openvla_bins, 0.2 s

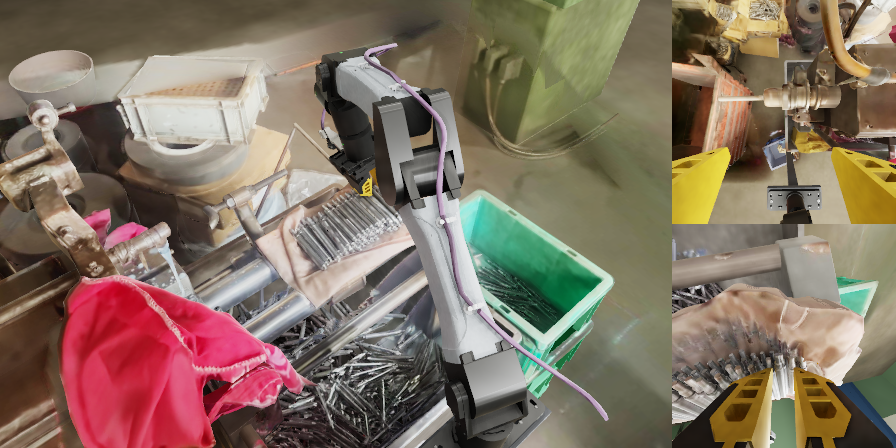R 68 -70 989, 28 67 69, 82 -54 19, 17. L -509 225 355, -27 34 90, 78 -47 41, 93. Camera 706, -1 -68 -73

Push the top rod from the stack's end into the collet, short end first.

128 128 128 128 128 128 45 128 128 128 128 128 128 255
